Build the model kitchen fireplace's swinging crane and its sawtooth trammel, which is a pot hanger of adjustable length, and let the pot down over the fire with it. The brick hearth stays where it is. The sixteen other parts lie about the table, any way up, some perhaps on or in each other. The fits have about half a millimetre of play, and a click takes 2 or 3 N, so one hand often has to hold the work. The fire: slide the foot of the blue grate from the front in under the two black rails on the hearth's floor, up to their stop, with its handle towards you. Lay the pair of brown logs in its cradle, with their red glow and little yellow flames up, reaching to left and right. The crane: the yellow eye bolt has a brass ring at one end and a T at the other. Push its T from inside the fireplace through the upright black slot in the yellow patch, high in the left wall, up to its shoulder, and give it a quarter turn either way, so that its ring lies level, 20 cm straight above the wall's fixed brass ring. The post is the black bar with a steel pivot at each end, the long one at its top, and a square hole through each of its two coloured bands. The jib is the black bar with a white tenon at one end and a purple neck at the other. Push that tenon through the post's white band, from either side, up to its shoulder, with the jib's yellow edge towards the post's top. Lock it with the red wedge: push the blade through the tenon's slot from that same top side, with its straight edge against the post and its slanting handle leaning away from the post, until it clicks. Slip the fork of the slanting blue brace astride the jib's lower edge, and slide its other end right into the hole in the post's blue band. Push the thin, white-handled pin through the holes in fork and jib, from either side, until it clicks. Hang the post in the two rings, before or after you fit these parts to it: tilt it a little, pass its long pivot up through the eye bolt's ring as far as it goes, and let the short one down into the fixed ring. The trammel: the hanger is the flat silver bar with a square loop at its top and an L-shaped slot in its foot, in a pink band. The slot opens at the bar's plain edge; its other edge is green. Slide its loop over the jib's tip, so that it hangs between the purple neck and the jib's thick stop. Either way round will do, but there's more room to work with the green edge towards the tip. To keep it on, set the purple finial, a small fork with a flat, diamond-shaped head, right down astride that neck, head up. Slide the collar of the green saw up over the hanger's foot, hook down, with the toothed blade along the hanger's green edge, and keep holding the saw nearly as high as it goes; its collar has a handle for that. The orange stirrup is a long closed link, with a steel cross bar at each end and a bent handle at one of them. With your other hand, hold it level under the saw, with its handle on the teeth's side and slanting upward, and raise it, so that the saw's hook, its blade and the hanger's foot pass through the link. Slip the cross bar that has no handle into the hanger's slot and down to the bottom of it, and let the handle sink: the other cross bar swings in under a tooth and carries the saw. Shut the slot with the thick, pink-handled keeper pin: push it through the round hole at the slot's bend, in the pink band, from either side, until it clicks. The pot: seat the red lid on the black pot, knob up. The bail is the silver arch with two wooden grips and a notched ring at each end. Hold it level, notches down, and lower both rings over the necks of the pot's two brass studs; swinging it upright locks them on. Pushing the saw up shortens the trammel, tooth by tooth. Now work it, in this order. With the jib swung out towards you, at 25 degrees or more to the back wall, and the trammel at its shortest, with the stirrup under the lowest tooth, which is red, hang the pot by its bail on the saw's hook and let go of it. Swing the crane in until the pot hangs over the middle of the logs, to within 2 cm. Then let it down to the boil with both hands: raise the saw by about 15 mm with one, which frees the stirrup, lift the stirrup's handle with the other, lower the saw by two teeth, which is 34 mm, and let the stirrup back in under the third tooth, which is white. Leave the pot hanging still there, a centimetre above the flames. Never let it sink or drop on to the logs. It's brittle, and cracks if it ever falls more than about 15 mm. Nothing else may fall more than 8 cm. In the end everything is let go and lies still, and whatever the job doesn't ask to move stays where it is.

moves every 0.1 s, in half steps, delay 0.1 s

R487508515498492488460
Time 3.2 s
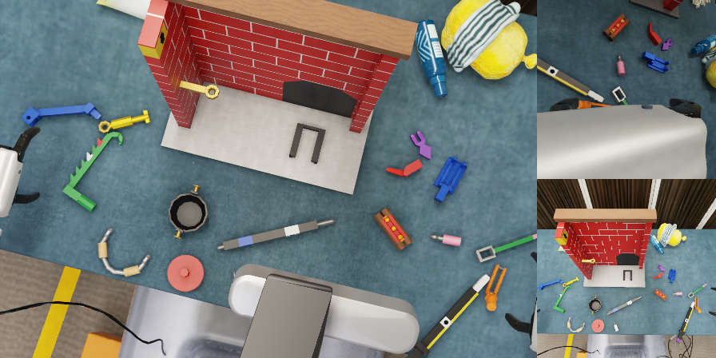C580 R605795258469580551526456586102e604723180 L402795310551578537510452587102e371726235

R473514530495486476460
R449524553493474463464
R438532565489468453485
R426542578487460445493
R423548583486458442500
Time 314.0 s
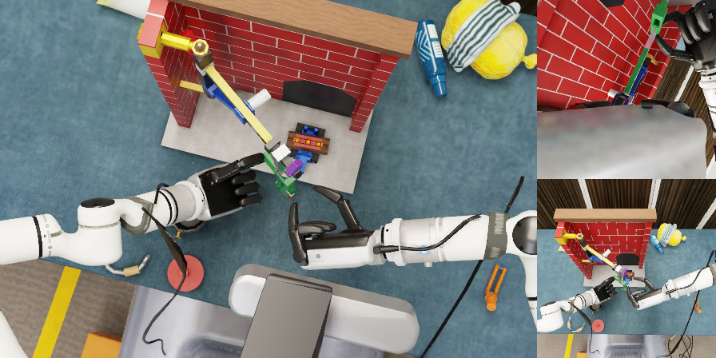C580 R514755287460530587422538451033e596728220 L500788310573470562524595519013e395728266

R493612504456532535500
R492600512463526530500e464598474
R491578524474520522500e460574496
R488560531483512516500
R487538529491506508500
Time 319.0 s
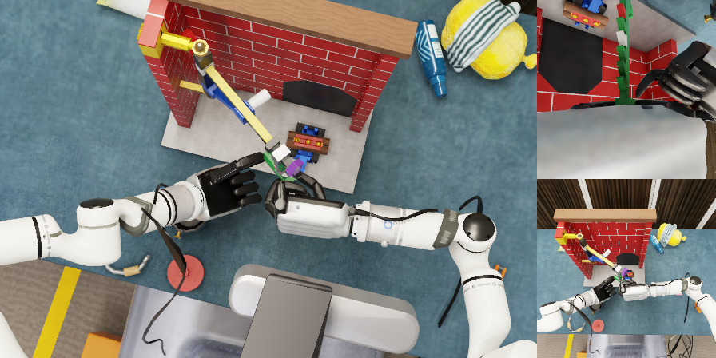C580 R508787302470549582406500465018e580753226 L499788310572470562523595519029e395728266

L512496498502504500500
L512496500
L507498503502502500495
L503500504502500500495
L504500501500500500488
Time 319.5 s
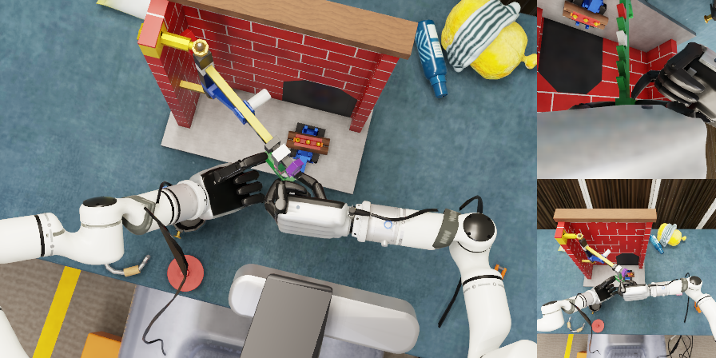C580 R508787302470549582406500466018e580753226 L501788310574469560524595520029e396728267

L504498501500500500490
L502498502500500500479
L500500502500500500484
L500500502500500500487
L500500502500500500487
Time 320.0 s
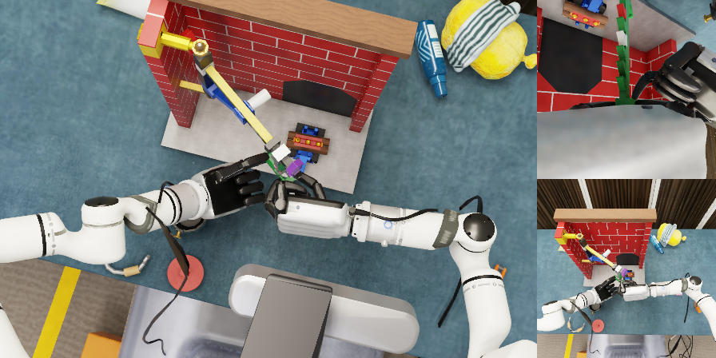C580 R508787302470549582406500465018e580753226 L502787310574469560524595520017e397728267

L500500500500500500487
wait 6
R500500500500500500514
R500500500
hold
R500500500500500500493
R498500500500500500492
hold
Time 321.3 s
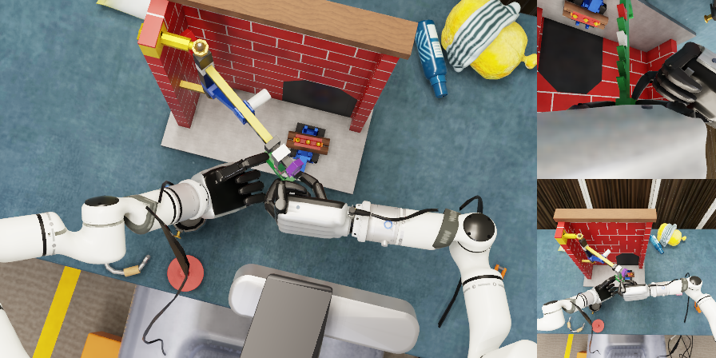C580 R508787302470549582406500466021e580753226 L502787310574469560524595520017e397728267

hold
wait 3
R500500498500500500511
R502500498500500500511
R501498496500500500514
R501498496500500500513
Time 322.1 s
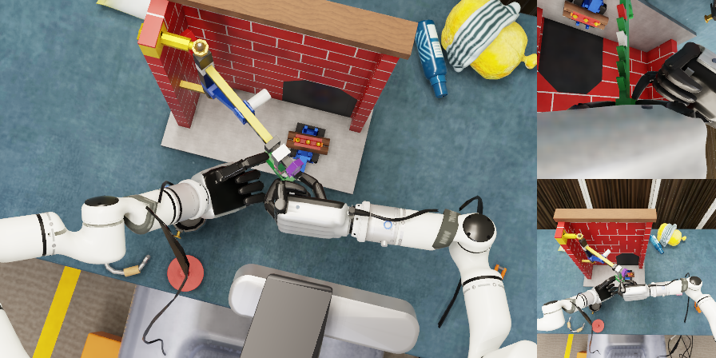C580 R508787302470550582406500466023e581753225 L502787310574469560524595520017e397728267

R506488480502500500508
R513480465
R517472454500500500511
R519472451500500498511
R535484438502498487507
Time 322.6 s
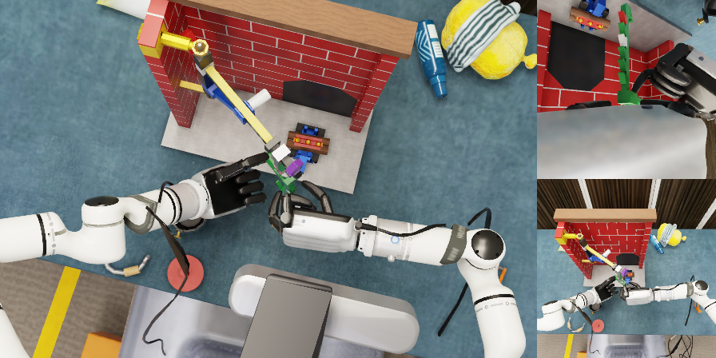C580 R511783295471550582406500466035e587751218 L502787310574469560524595520017e397728267

R551498427500496478500
R576522422499496465500
R590538419499494455500
R600554421497496452500
R600554427497494452500e529448441
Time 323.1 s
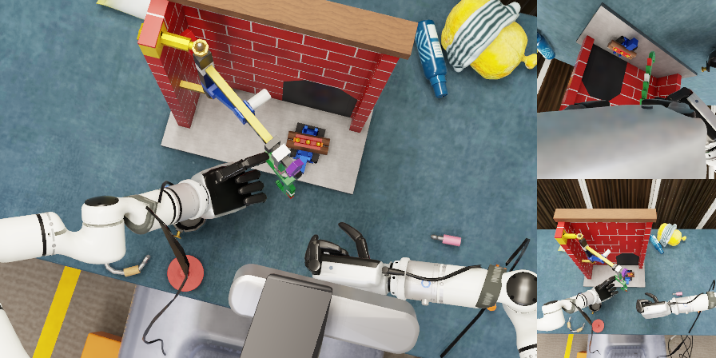C580 R527787277483557580410525463036e599740202 L502787310574469560524595520017e397728267

R603558433497494452500e520456447
R603554435497494454500
R606554436497496456500
R608554438497496456500
R608554440495496454500
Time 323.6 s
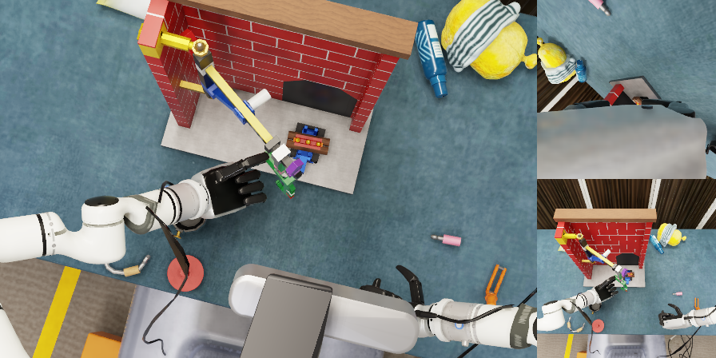C580 R553802261505562579429557459036e604728190 L502787310574469560524595520017e397728267

R608552440495496454500
R609550444497494456500
R611550443497494456500e498484468
R604548451496496458500e497492474
R593544457496496462500
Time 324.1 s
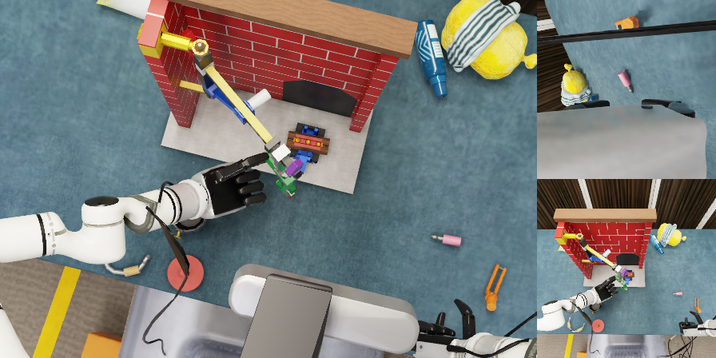C580 R582815247526557578459579455037e605720182 L502787310574469560524595520017e397728267

R576538473498496470500
R564534481497498476500
R542528498497500486500
R524522509498498492500
R508512509
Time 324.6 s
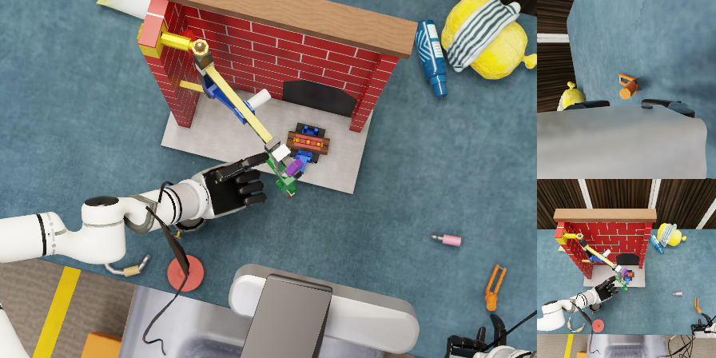C580 R598824243537552577478585453037e605721181 L502787310574469560524595520017e397728267

R500506502
hold
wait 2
L495496503
L491492504
L491494504500502502490
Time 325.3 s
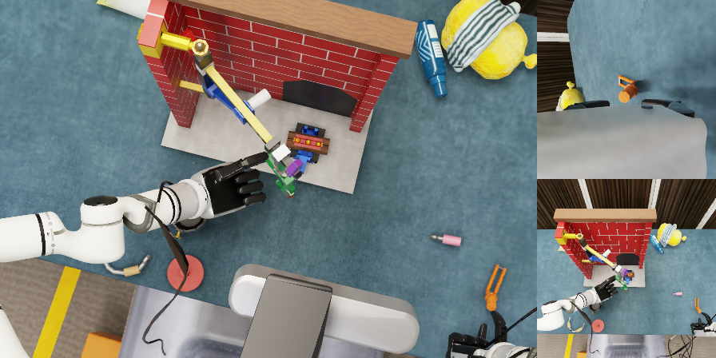C580 R599825243537552577479586453037e605722183 L501787310574469560524595520017e397727267

L496494501
L496492503
L496490503
L500490498
L502492498
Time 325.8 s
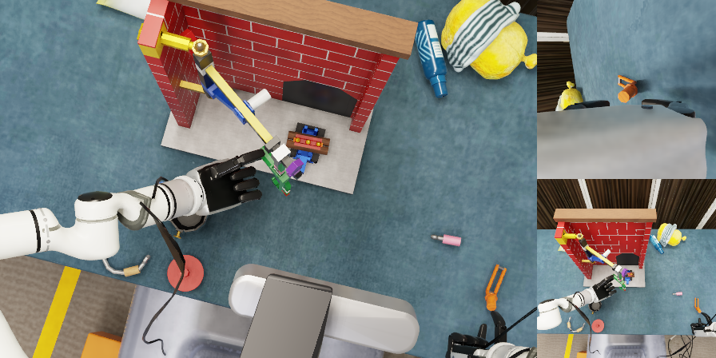C580 R599825243537552577479586453037e605722183 L500785311574469559524595520017e396723268

L500492500
L498490502
L500490500
L502494500
hold
